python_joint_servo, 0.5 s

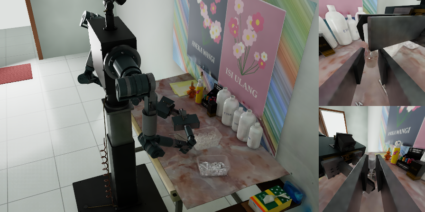R joints -91 93 80 -56 101 70 -129, 444 16 166, 20 98 1, 98 -20 3, 11. L joints -62 -99 129 -90 26 2 -2, 444 24 132, 72 -62 -31, -65 -76 -1, 20. Torso joints 221. Base. Camera -256 -1433 1303, 30 77 -56, 93 -36 0
right.servo_j([-1.581, 1.632, 1.391, -0.972, 1.754, 1.229, -2.243])
right.gripper.move(0.011)
left.servo_j([-1.091, -1.721, 2.252, -1.568, 0.459, 0.037, -0.030])
left.gripper.move(0.020)
torso.move(0.221)
base.move(0.000, 0.000, 0.000)

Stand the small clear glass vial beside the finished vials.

right.servo_j([-1.566, 1.622, 1.365, -0.946, 1.794, 1.220, -2.264])
right.gripper.move(0.006)
left.servo_j([-1.091, -1.721, 2.251, -1.568, 0.459, 0.040, -0.031])
left.gripper.move(0.016)
